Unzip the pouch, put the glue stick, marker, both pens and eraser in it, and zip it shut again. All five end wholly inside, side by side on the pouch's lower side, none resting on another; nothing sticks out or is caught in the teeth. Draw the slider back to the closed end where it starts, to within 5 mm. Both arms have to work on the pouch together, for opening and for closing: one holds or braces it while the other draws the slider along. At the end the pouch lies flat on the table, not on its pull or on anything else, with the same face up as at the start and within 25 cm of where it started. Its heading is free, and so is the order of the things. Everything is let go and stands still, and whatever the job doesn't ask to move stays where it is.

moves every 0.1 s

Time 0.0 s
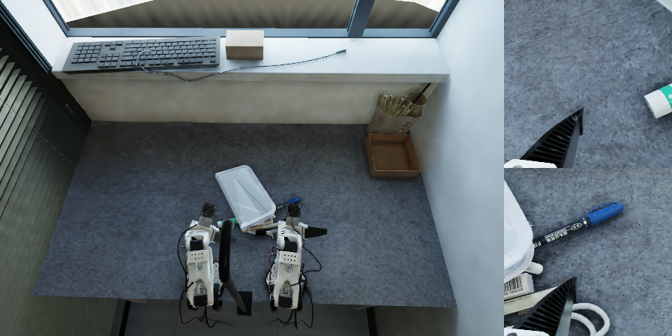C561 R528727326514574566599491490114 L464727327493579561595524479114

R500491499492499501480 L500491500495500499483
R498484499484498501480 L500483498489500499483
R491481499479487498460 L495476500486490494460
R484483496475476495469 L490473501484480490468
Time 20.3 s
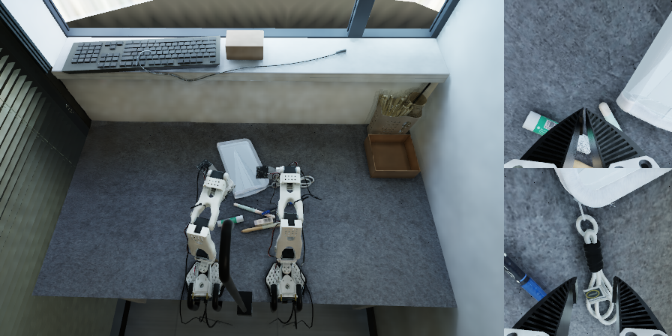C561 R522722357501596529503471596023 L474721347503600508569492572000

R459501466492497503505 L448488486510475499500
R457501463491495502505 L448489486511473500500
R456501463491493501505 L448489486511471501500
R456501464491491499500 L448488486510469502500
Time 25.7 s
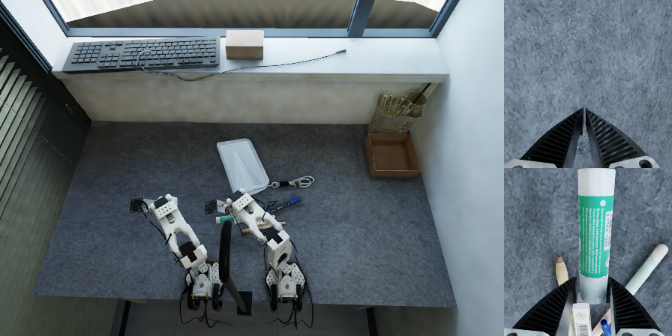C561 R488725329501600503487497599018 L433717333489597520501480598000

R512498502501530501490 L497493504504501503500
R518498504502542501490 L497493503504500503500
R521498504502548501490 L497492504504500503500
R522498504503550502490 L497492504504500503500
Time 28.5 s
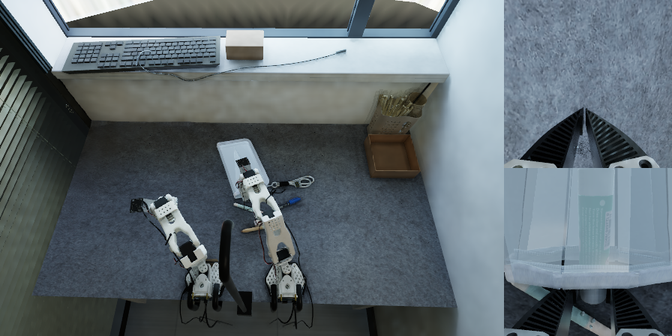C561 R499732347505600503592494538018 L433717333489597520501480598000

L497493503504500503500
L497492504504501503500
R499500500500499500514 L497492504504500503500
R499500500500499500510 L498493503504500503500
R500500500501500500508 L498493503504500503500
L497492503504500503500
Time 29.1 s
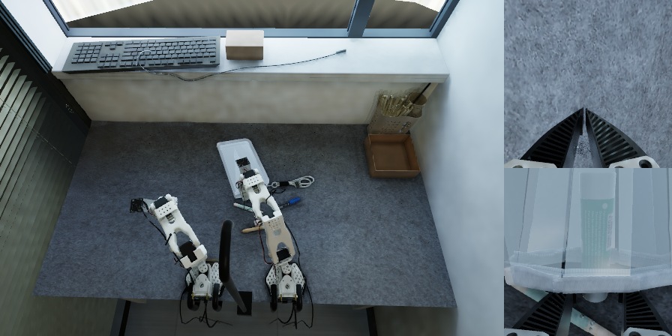C561 R499732348505600503592494538027 L433717333489597520501480598000

L497492504504500503500
L497493503504500503500
R501491495 L497493503504500503500
R503484490 L497492503504500503500
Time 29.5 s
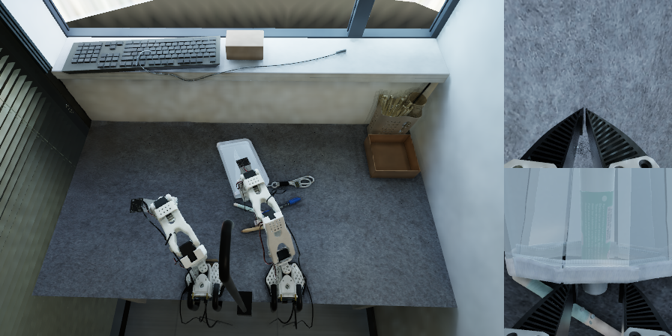C561 R499730347504600505592494538028 L433717333489597520501480598000

R503484489504490501500 L497492504504500503500
R503488489507480502500 L497493503504500503500
R501494494513471502508 L497493503504500503500
R499499498516465501508 L497492503504500503500
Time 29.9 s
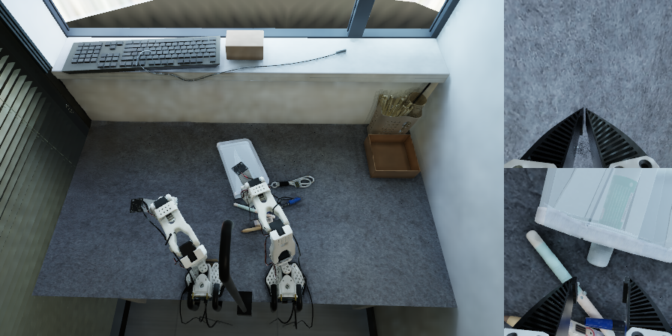C561 R500725344497598520573489567032 L433717333489597520501480598000

R499501498518463499510 L497492504504500503500
R499500498521463497507 L497492503504500503500
R500501497521464494509 L497493503504500503500
R500501498522465491506 L497493503504500503500
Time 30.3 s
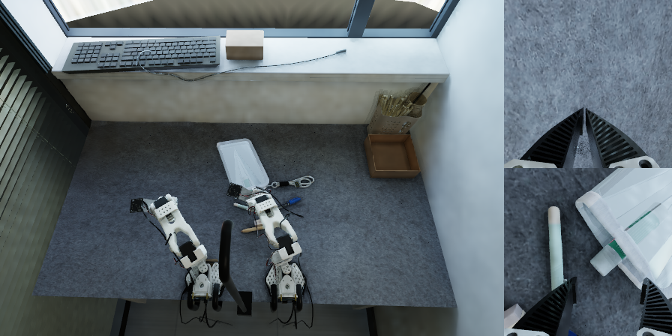C561 R499725345485589543531463588042 L433717333489597520501480598000

R500501499523468489508 L497492503504500503500
R500501499524470487506 L497492503504500503500
R501503499519476488507 L497493503504500503500
R501504499515483489500 L498493503504500503500
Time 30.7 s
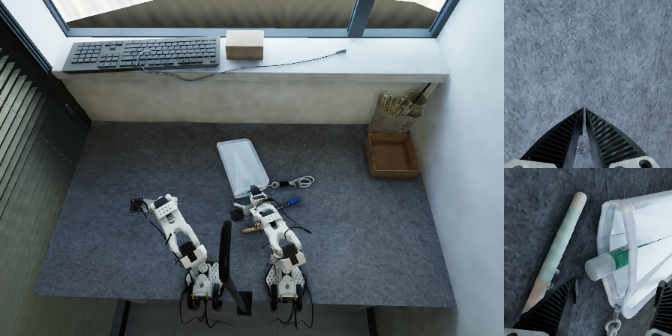C561 R498725345474573563480432570052 L433717333489597520501480598000

R500510501508491494500 L497492504504500503500
R500516503 L497492503504500503500
R501514501 L497492503504500503500
R501506499 L497493503504500503500
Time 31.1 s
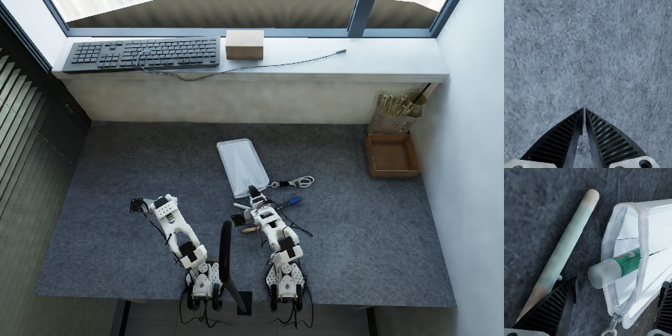C561 R498728346473570567475428565053 L433717333489597520501480598000

L497493503504500503500
R500502499 L497493503504500503500
L497492504504500503500
L497492504504500503500
R501502499 L497492503504500503500
R501502499 L498493503504500503500
L497493503504500503500
L497492503504500503500
L497492504504500503500
R500502499 L497493503504500503500
L498493503504500503500
L497492503504500503500
L497492503504500503500
R500501506502500501500 L497493503504500503500
R498502512504501501500 L497493503504500503500
R496499516507501503500 L497492504504500503500
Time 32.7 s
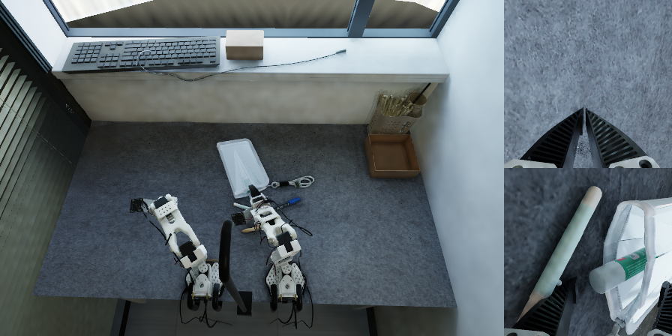C561 R497730348473568568476427563053 L433717333489597520501480598000

R494494519511500504500 L497492504504500503500
R494492519510500504500 L497492503504500503500
R494491519510500504500 L498493503504500503500
R494493518509500503500 L498493503504500503500
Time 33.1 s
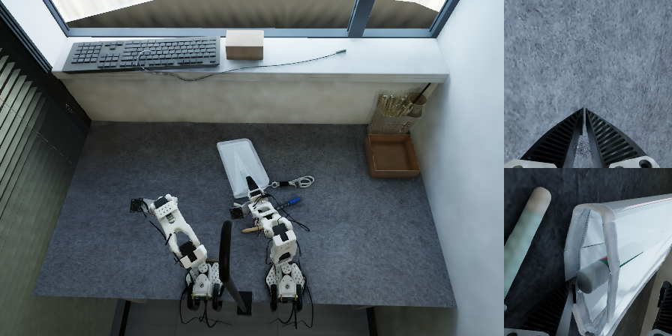C561 R495727355470557577480417553053 L433717333489597520501480598000

R494496517506500503500 L497492503504500503500
R494495517506500502500 L497492504504500503500
R495495515506500502500 L497492504504500503500
R497496509504500502500 L497493503504500503500
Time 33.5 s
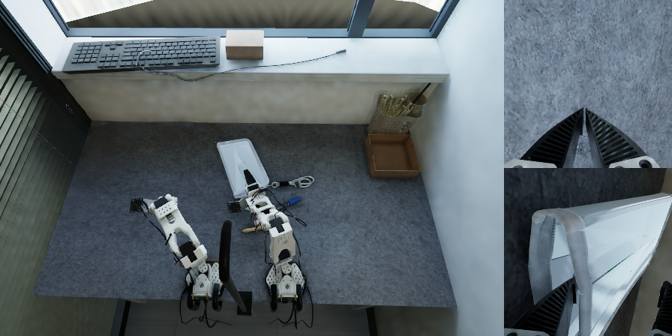C561 R493727361468551580482414547053 L433717333489597520501480598000

R499498504 L497493503504500503500
R500498502 L497492503504500503500
R500498502 L497492503504500503500
R500497502 L497492503504500503500
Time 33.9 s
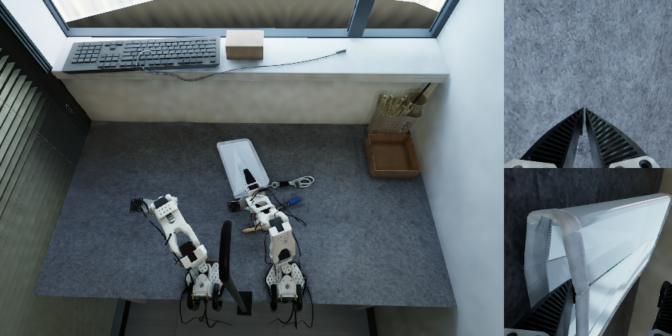C561 R493726361468550581482413547053 L433717333489597520501480598000

R500497502 L498493503504500503500
R500498502 L497493503504500503500
R499498502 L497492504504500503500
R500499502 L497492504504500503500
R499497502 L497493503504500503500
R500497502 L498493503504500503500
R500497502 L497492504504500503500
R499498502 L497492504504500503500
R500498502 L497492503504500503500
R500497502 L498493503504500503500
R502497494500500500500 L497493503504500503500
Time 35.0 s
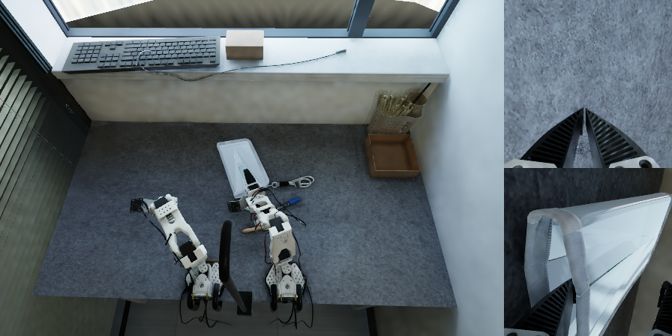C561 R493727361469550580482414547053 L433717333489597520501480598000

R505496487499500500500 L497492503504500503500
R508496480497500499500 L497492504504500503500
R509495477497500499500 L497493503504500503500
R509491479491500497500 L497493503504500503500
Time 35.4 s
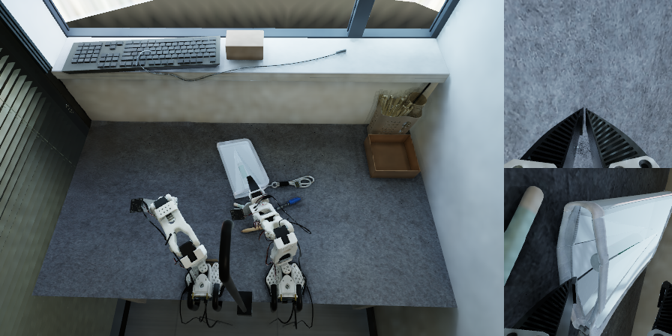C561 R496725353470556577480417552053 L433717333489597520501480598000

R508487482486501495500 L497492503504500503500
R512481488484501492500 L497492503504500503500
R517482491480501488500 L497492503504500503500
R527486498483501486490 L497493503504500503500
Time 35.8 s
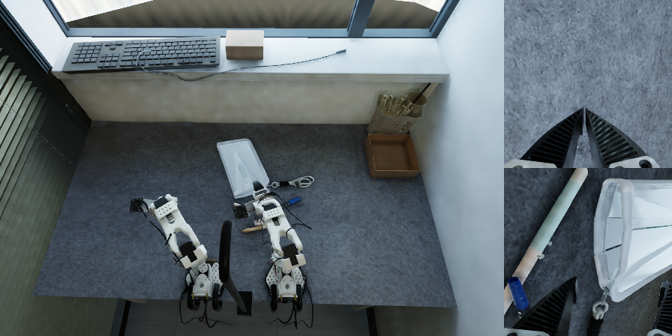C561 R501722346480579559471438573054 L433717333489597520501480598000

R536495501483500485490 L498493503504500503500
R544501501477500486483 L497492504504500503500
R548505500472499488488 L497492504504500503500
R543503501476499494487 L498493503504500503500
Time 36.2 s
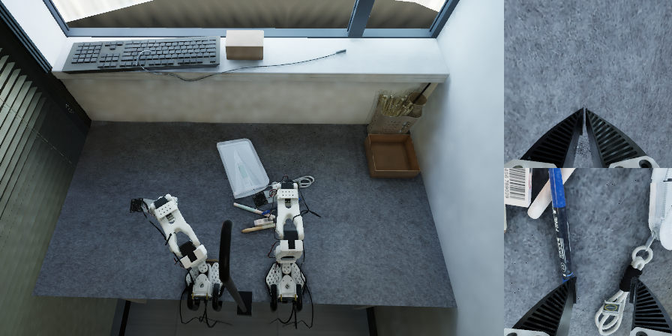C561 R522722346499597525459477588033 L433717333489597520501480598000

R537502502480499498492 L497493503504500503500
R526501501485499500492 L497492504504500503500
R517500501490499501500 L497492504504500503500
R508499501496499501500 L498493503504500503500
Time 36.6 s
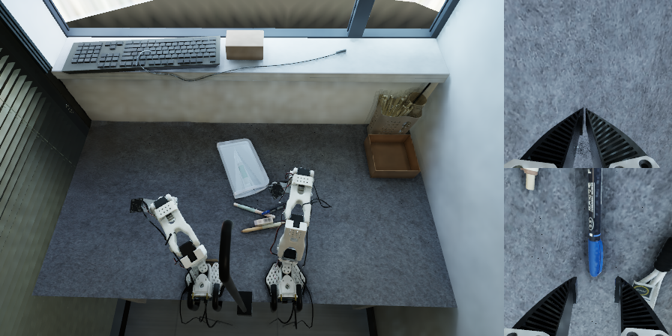C561 R532724346499600504457496590024 L433717333489597520501480598000

R503499501 L497493503504500503500
L497492504504500503500
L497492504504500503500
L498493503504500503500
L498493503504500503500
L498493503504501503500
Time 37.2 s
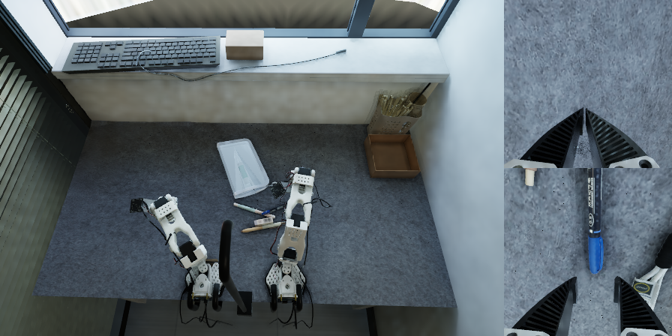C561 R532724346499600505457495590024 L433717333489597520501480598000

L497492504504501503500
L497492504504500503500
L497492503504500503500
L497492503504500503500
L498493503504500503500
L497493503504500503500
R501508500500501500500 L497493503504500503500
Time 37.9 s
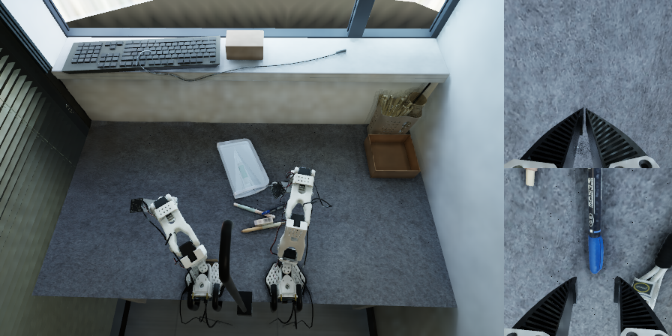C561 R532723346499600505457495590024 L433717333489597520501480598000

R502515500500503500500 L497492504504500503500
R502521499499503500500 L497492504504500503500
R501522498 L497492503504500503500
R501520499 L497493503504500503500
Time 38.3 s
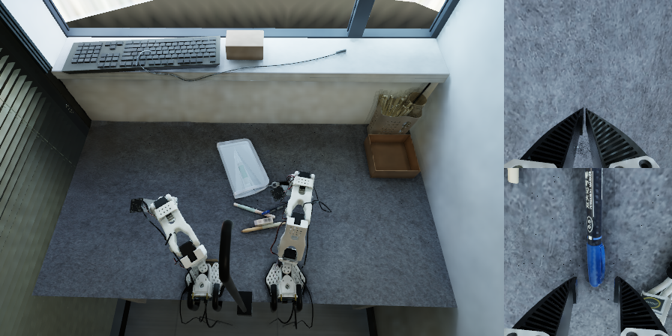C561 R533730347499600505458495591024 L433717333489597520501480598000

R501517499 L497493503504500503500
R500510499 L498493503504500503500
R500504499 L498492504504500503500
R500502499500502500476 L497492503504500503500
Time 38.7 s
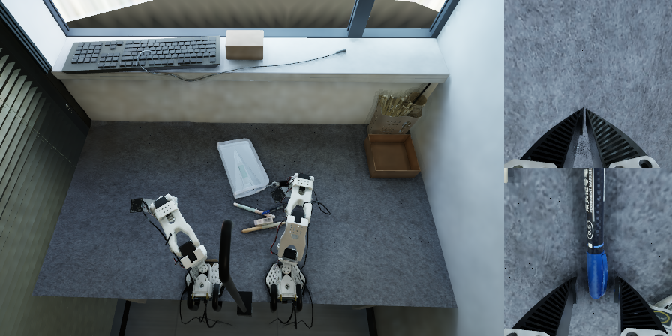C561 R533734347499600504459496591018 L433717333489597520501480598000

R500502500500502500476 L497492503504500503500
R501502499500501500488 L497492504504500503500
R500502499500501500490 L497493503504500503500
R500501500501501500490 L498493503504500503500
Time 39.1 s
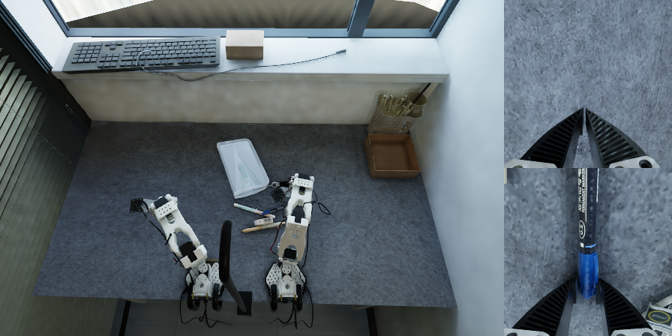C561 R533734347499600504459496591011 L433717333489597520501480598000

R500502500501500500490 L497492503504500503500
R500491499 L497492504504500503500
R500479499 L498493503504500503500
R500476499 L497493503504500503500
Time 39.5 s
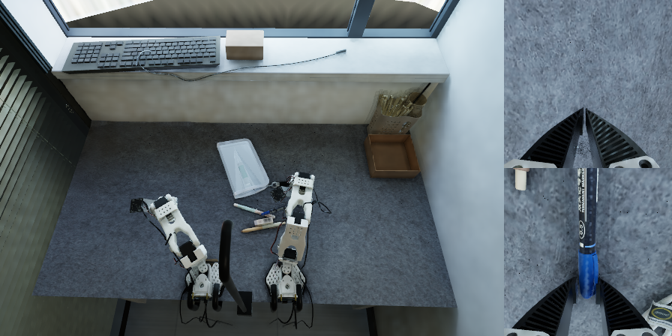C561 R533730345498600501459498591011 L433717333489597520501480598000

R501475503503501499490 L497492504504500503500
R500486502 L497492504504500503500
R500494502 L497492503504500503500
R500498501 L498493503504500503500
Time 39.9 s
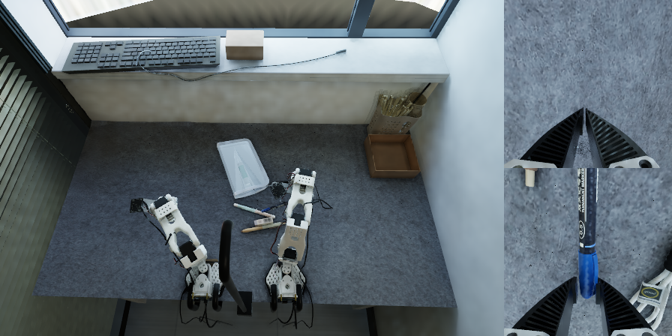C561 R533726346498600502459497591011 L433717333489597520501480598000

R501498501 L498493503504500503500
R501497501 L497492503504500503500
R500498501 L497492503504500503500
R500498501 L497493503504500503500
L498493504504500503500
R500498501 L497492504504500503500
R500498501 L497492503504500503500
L498493503504500503500
L497493503504500503500
R500498501 L497492504504500503500
L497492504504500503500
L497492503504500503500
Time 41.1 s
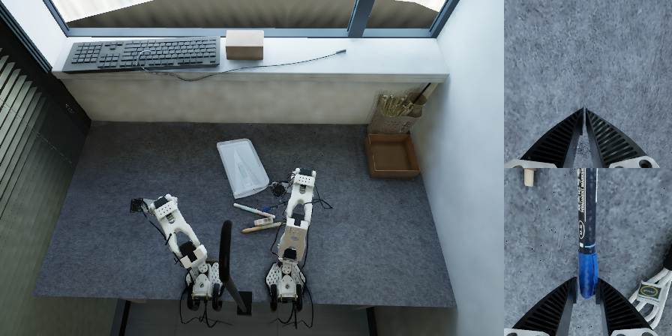C561 R533725346498600503460497591011 L433717333489597520501480598000

L498493503504501503500
L497493503504500503500
L497492503504500503500
R498500497500506500490 L497492504504500503500
R495500493500512500490 L497493504504500503500
R489501486500520500490 L498493503504500503500
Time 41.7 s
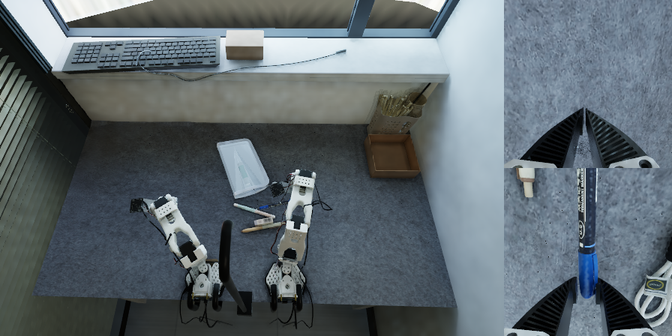C561 R533724344499600504476496597011 L433717333489597520501480598000

R485503483500528501490 L497492503504500503500
R482503480500530501490 L497492503504500503500
R482502480500530500490 L498493503504500503500
R482502480500529501490 L497492503504500503500
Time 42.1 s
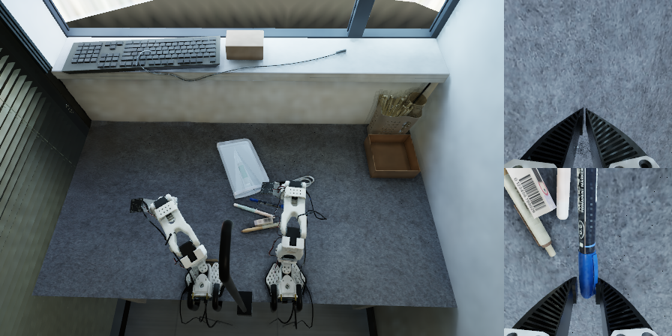C561 R526724336501600504524496597011 L433717333489597520501480598000

R482502480500529500490 L497492504504500503500
R482502479500527500490 L497493504504500503500
R482503479501526500490 L498493503504500503500
R482502480501525500490 L497492503504500503500
